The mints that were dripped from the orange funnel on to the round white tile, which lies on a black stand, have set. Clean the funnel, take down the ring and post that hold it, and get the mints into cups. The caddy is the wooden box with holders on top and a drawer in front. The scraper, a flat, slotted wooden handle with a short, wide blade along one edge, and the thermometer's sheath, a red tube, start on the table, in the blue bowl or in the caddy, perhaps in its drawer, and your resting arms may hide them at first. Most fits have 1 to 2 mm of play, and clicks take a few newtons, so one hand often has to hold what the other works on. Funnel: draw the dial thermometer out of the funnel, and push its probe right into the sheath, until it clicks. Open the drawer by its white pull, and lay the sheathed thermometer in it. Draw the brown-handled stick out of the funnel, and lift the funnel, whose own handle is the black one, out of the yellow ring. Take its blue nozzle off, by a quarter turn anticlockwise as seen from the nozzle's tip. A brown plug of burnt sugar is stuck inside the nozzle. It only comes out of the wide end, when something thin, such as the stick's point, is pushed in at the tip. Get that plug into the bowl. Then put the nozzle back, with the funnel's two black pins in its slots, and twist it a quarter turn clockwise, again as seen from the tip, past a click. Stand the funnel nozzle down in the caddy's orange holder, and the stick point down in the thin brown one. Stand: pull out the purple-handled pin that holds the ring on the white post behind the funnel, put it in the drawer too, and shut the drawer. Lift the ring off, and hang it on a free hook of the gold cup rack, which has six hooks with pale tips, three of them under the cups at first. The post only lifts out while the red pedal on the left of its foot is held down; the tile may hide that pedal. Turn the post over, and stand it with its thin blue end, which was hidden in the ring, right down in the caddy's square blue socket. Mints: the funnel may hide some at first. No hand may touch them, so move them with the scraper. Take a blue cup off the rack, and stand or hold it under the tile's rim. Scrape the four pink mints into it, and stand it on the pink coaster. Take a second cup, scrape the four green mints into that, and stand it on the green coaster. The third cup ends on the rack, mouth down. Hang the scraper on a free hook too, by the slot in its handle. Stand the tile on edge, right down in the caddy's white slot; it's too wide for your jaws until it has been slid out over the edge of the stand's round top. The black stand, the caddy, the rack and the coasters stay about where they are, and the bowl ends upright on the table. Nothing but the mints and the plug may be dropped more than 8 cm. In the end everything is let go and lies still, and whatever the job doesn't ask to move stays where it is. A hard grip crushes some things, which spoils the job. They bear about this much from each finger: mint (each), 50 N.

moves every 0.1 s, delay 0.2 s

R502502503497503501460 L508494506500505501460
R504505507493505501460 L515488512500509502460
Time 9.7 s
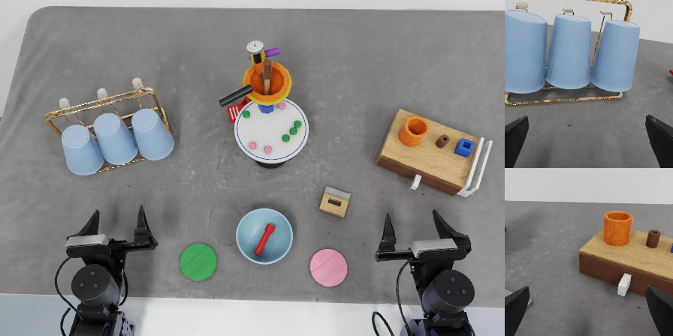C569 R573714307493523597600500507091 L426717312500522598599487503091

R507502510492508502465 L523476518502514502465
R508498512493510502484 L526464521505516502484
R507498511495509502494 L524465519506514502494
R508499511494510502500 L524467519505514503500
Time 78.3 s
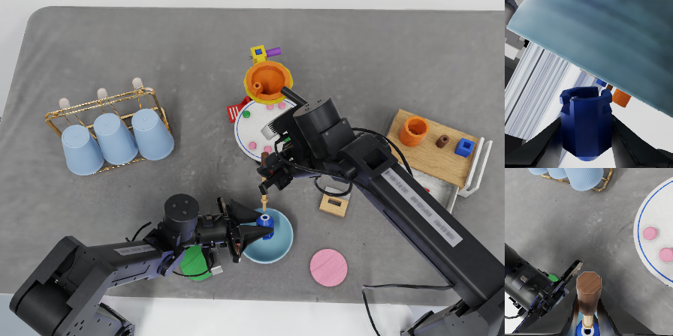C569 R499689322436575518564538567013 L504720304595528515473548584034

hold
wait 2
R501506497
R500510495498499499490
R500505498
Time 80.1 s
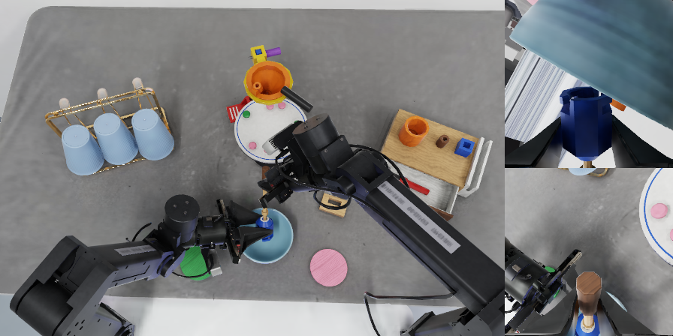C569 R499697318436575517564540566013 L504721303595529514472549583034

R502509495 L501495502503500499490
R502509495 L501495501503500499490
R502508495 L501495501
R502506496 L501497500
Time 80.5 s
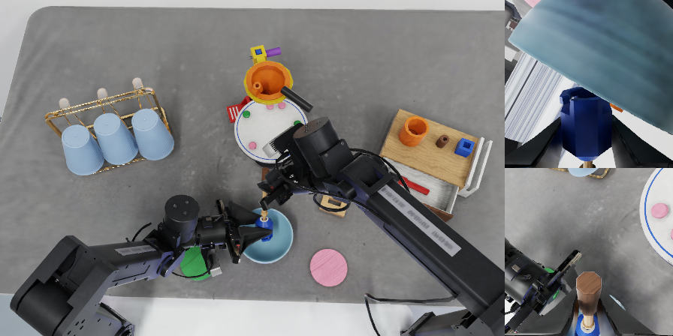C569 R499698317436574518564539566013 L504721304594529515472549583034

R501504498 L500502498
R501504498 L500502499
R501503499
R501503499
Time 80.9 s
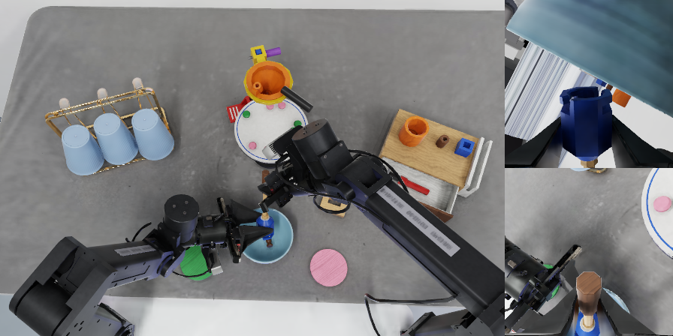C569 R499699316436575516564540566013 L504720304595528515473547584034

R501502499
R501502499
hold
R501492504
R501483509
R500474514
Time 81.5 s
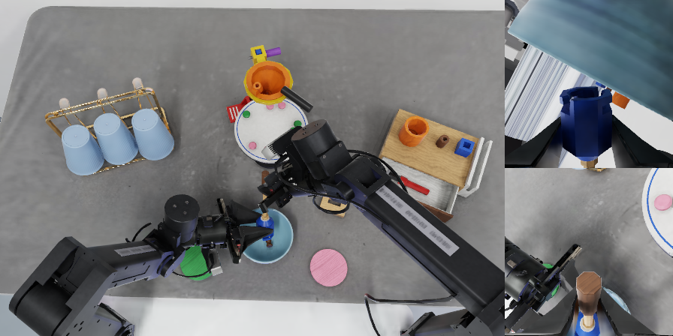C569 R499699316437576516564540566013 L504720304595528515473547584034

R500468518 L498505499
R506471518503500502490 L498508498497500502490
R512477516504500502490 L499507497497500501490
R522486515506500502490 L500504497
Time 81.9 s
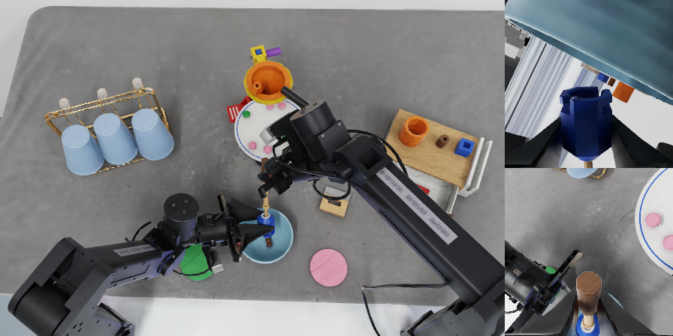C569 R500692321439578515565539565013 L505719305595527516473546585034

R529491514508500503490 L500502498
R528492512508500503490
R527489514509499504490
R528489515510499504490
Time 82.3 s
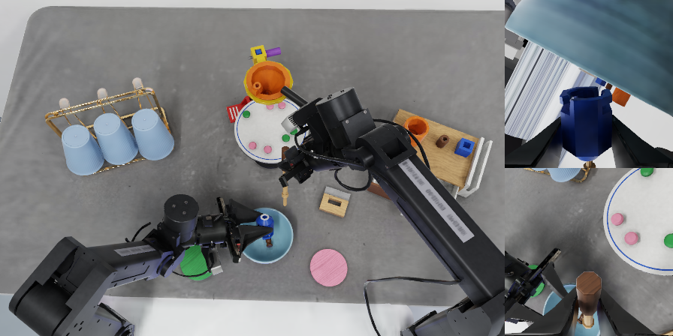C569 R510690325440578518567536565013 L504720304595528516472547584034

R532490516510499503490
R519489511509498503490
R520490511508498503490
R526491512509499503490
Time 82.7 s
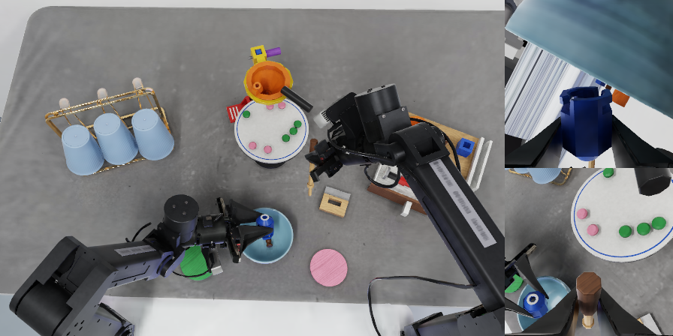C569 R523690329441577524568531566013 L504720304595528516472547584034

R534491515510500503490
R520490511508499503490
R519490511508498503490
R526491512509498503490
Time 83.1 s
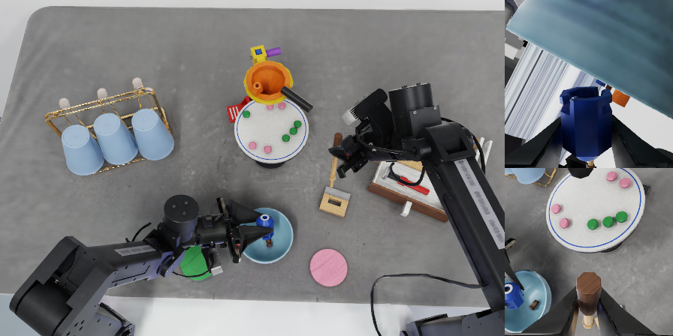C569 R534690332441575529569528567013 L504720304595528515473547584034

R534491515510500502490
R521492510508499502490
R520491510508498502490
R526492512509498502490
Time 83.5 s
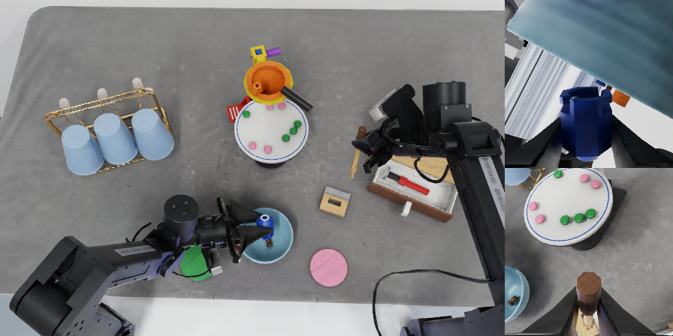C569 R545690336441573534569523569013 L504720304595528515473547584034

R534492515510500501490
R521491511509499502490
R521490511509498502490
R526490513509498502490
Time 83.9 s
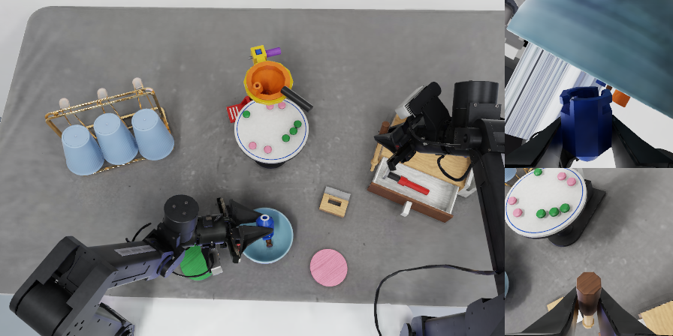C569 R556691339442571539570519569013 L504720304595528515473547584034

R534491516510499501490
R521491511508499501490
R521491511509499501490
R527490513510499502490
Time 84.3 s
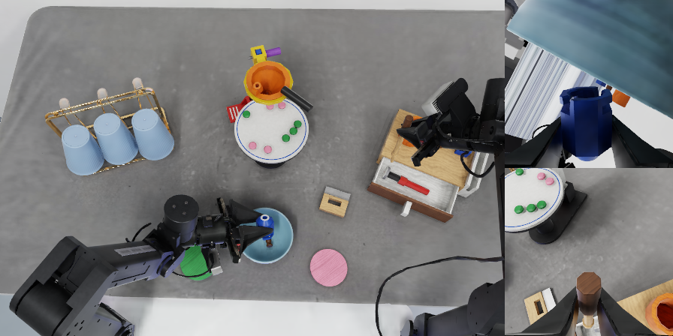C569 R567691342442569543570515570013 L504720304595528515473547584034

R536491515510499501490
R522491510508499501490
R521491510508498501490
R527491513510499501490
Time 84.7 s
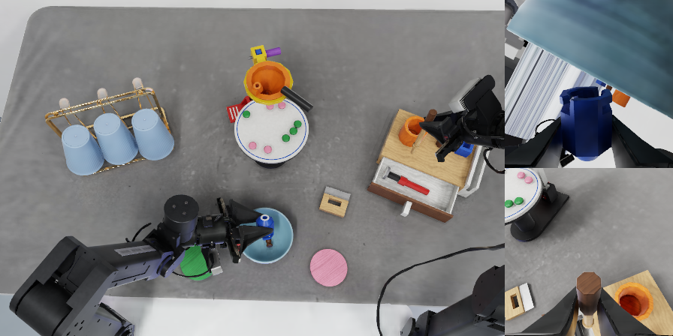C569 R578691345443566548571511570013 L504720304595528515473547584034

R534492514510500501490
R522492510508499501490
R517491509508498501490
R517492509508499501490
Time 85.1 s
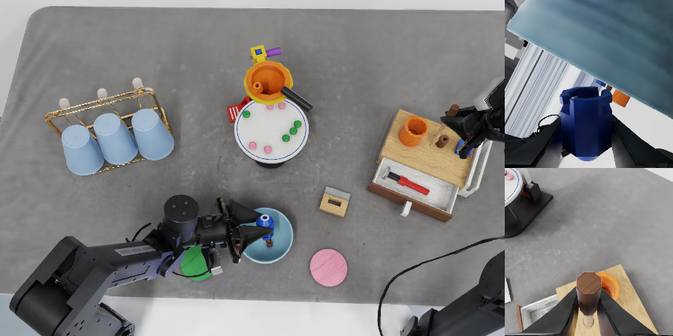C569 R589691349443564552571506570013 L504720304595528515473547584034

R519493509507500501490
R515492509507499501490
R510491507506499501490
R506495505505499501490
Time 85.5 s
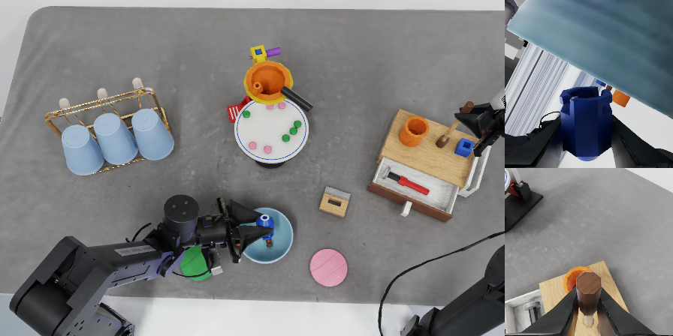C569 R596691351443561555571503570013 L504720304595528515473547584034

R503497504505499501490
R502499504505499501490
R503500505505499501490
R504499505505500501490
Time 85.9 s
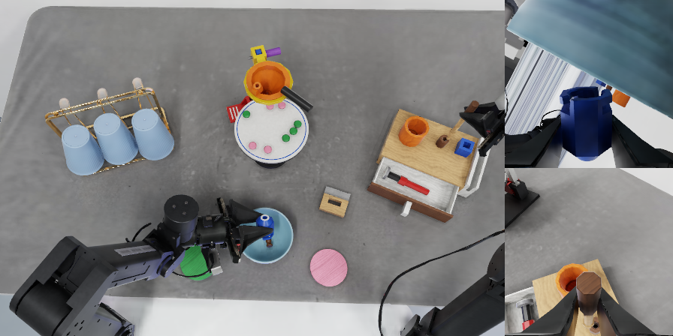C569 R598693351443561555571502571013 L504720304595528515473547584034

R503498505505500501490
R502495505505499501490
R501493505505499501490
R501492504504500501490
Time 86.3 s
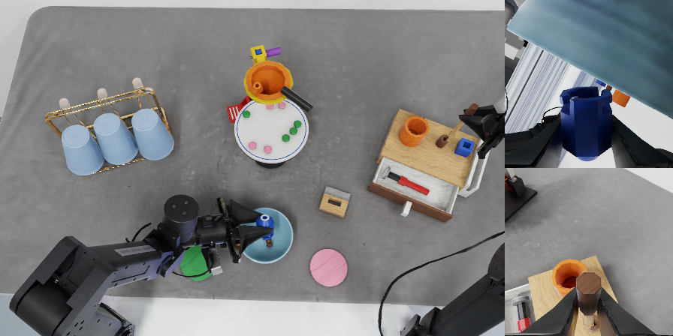C569 R599695351443560556571502571013 L504720304595528515473547584034

R501492504504500501490
R501492504504500501490
R501492504504499501490
R500493503503499501490
R500496501
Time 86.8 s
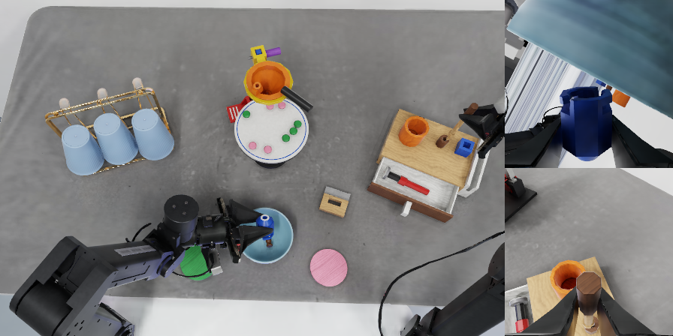C569 R599695352443559556571501571013 L504720304595528515473547584034

hold
hold
hold
hold
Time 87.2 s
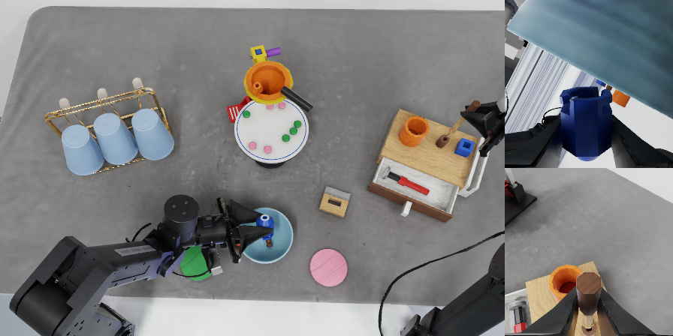C569 R599693352442558557570500571013 L504720304595528515473547584034

R500505501
R500511501
R500513501
R500512501
R500512501
R500512501
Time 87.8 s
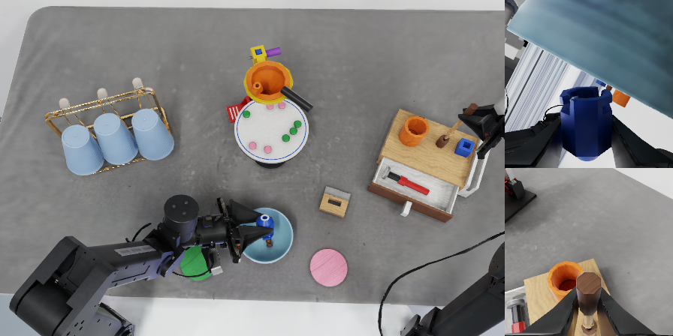C569 R599697353442558557570500571013 L504720304595528515473547584034

R500510501
R500508501
R500508501
R500508500
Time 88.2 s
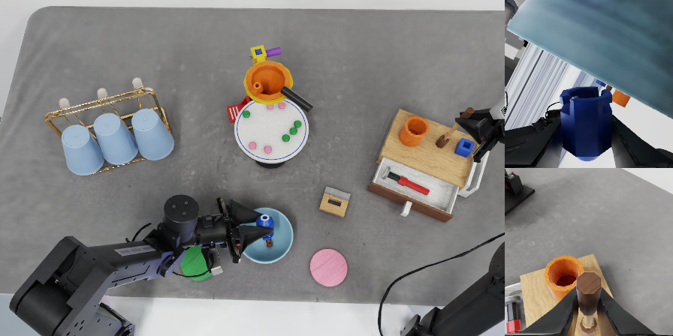C569 R599701353442558557570500571013 L504720304595528515473547584034

R500509500
R500508501
R500505501
R500502500
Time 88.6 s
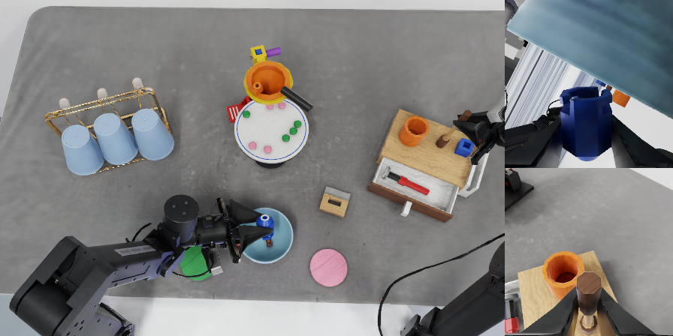C569 R599703353442558557570500571013 L504720304595528515473547584034

hold
hold
hold
hold
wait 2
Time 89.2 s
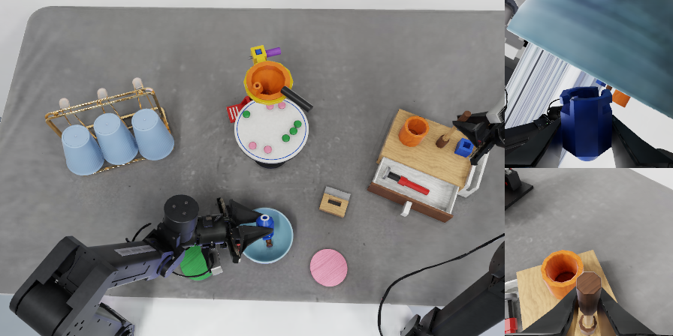C569 R599704353441557557570500571013 L504720304595528515473547584034

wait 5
R501502500500501499527 L500491509499499497490
R501502500500500499527 L500482518497499493490
R505495495500500500520 L500474526496498489490
R510486490 L500472527495498488490
R512484487 L500471527495498488490
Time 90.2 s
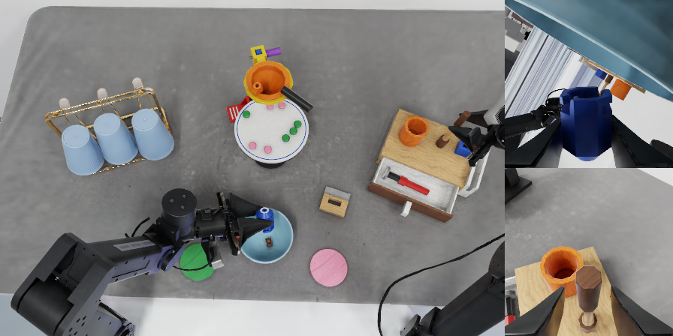C569 R600705352443559557570499571037 L504716308596523516474551582034

R510475484501499500500 L500467532494497486490
R508467481501497500500 L500462536493496484490
R502467484502497499500 L500466532494497486490
R494473488502497500500 L499473524495498489490
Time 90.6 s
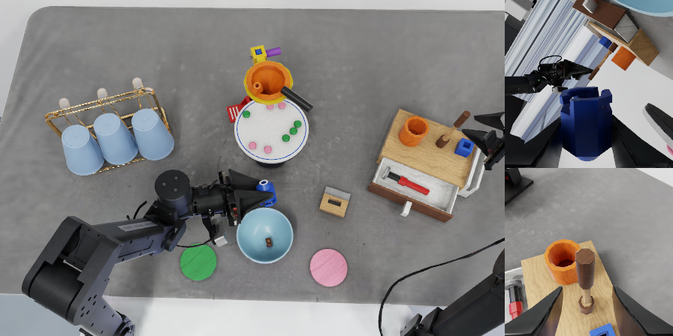C569 R605699348443560557570499571039 L505705320598508519480560577034

R478479493503497501500 L499487513479499490490
R467481495504498502500 L500495506463501489490
R470483497504498502500 L501499503463501491490
R469486500504499503500 L501499502461502491490
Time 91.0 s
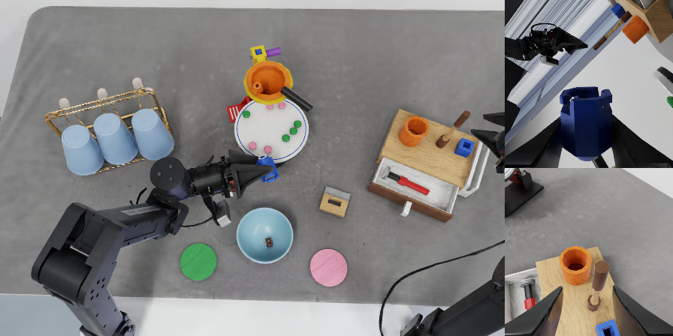C569 R602691344443560556568496573039 L505697328598497521489575565034

R466490499504500504500 L500499502456502490490
R470490500505500503500 L500499502461502492490
R476490501505500503500 L500498502456502490490
R479492501504500503500 L500497502448502488490
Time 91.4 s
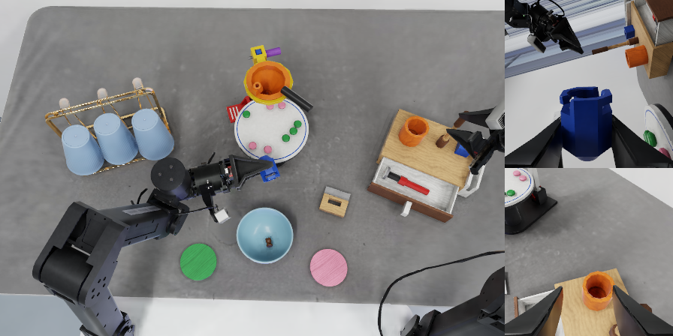C569 R589687343441557557566495575039 L505698328598497519499598521034

R471492501504499504500 L500497502444503487490
R465491501504499504500 L500497502444503487490
R474491501504500503500 L499498502460502491490
R474491502504501503500 L499498502466501492490
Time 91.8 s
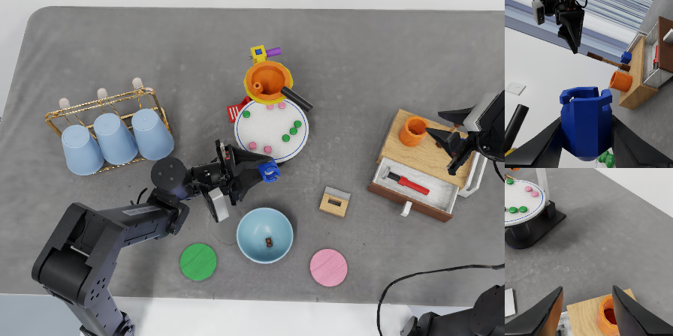C569 R578686343438553558566494575039 L505698328598497518511591459034

R470491501504501503500 L499497502465501492490
R463489501504500504500 L499497502462501491490
R477490502503500503500 L499497502474501494490
R479490502503501503500 L499497502474501494490
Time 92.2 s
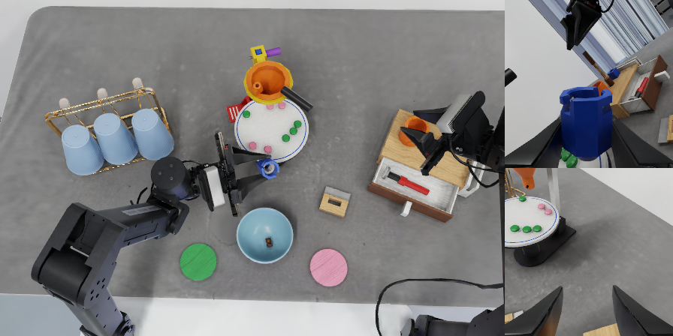C569 R566685343436549559565493576039 L505698328598496518516561422034

R471490501503501504500 L499497502469501493490
R463486501504499505500 L500497502463501491490
R477488502504500504500 L500496503475501494490
R479488502504501504500 L499491508488500494490
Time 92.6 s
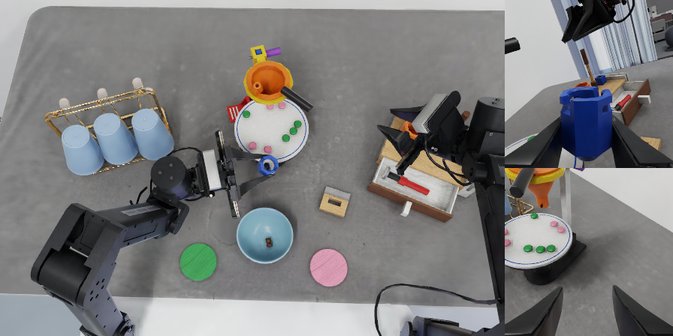C569 R555683343434545560565494576039 L505699328598496518518526405034

R471487501503501504500 L499486513495498494490
R463485501504500505500 L499484516497497493490
R478488501503500504500 L499489512498498495490
R481488502503501504500 L498490512498498496490
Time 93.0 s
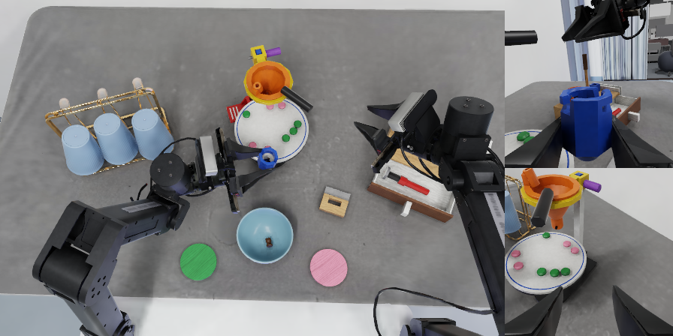C569 R543680343432541560564495576039 L506696330598492518519507402034

R478488501503501504500 L499489512499498496490
R475487501503500504500 L499489512499498496490
R480488501503500504500 L499492511499498496490
R486489502503501503500 L498493510499497497490
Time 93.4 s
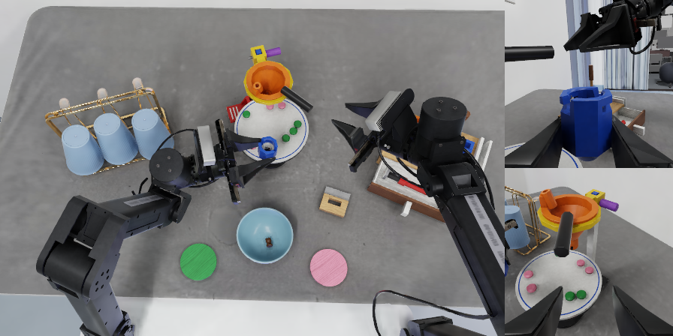C569 R534678344430537561564496577039 L506692333597487519520504402034

R489490502503501503500 L498495507499497498490
R491492502502500503500 L498497505
R492493502502500502500 L499497504
R492493501 L499497504
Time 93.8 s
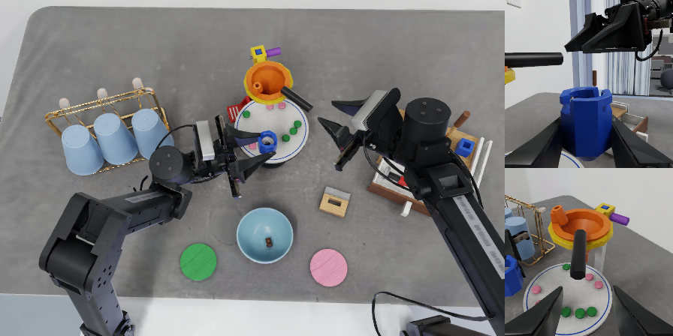C569 R528676344429534561564497577039 L506691335597485520521502402034

R492492501502500502500 L499498504
R493491502503500503500 L499498504
R494491502503501502500 L499498503
R497493501 L499499502
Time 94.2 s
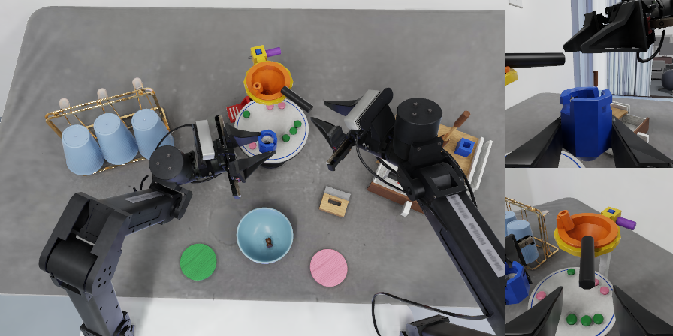C569 R525675344428533561564498577039 L506690336597485521522502402034

R499495501
R500494501
R500495501
R500495501
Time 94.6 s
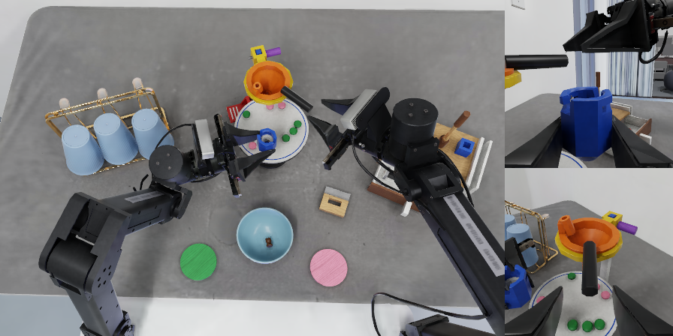C569 R524675344428532561564497577039 L505690336596484522523502403034

R500495501
R501496500
R501497500
R500498500
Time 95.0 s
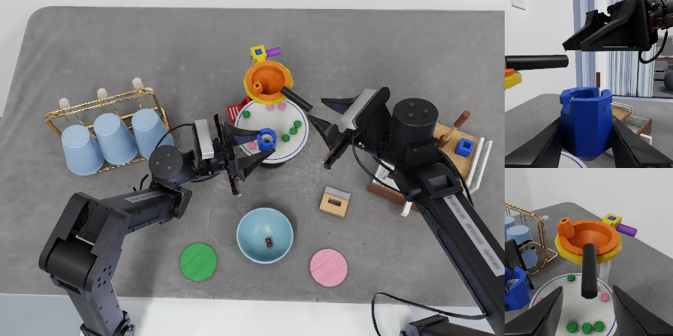C569 R524674344428532562564497576039 L505690336596484522523502403034

hold
hold
hold
hold
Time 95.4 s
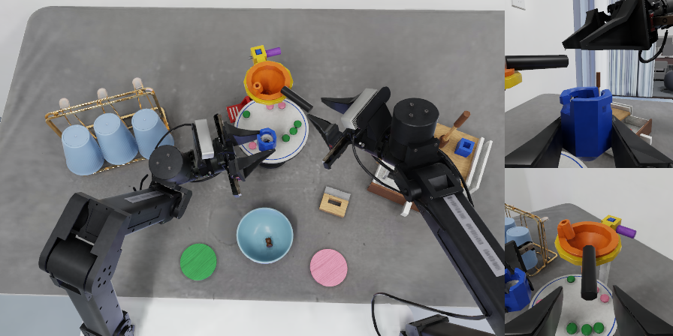C569 R524674344428531562564497576039 L505690336596484522523502403034

R492503507
R484506514499500501500
R479509520
R476509521
R479508518
R483507515
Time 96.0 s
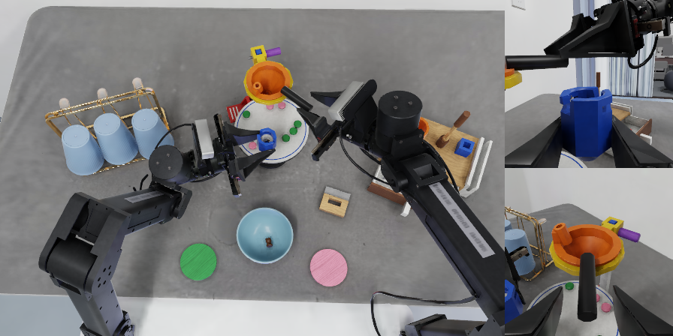C569 R518676350428531562564498577039 L505690336596484522523502403034

R491503509
R496501504
R499500502500500500461
R499501502500500500461
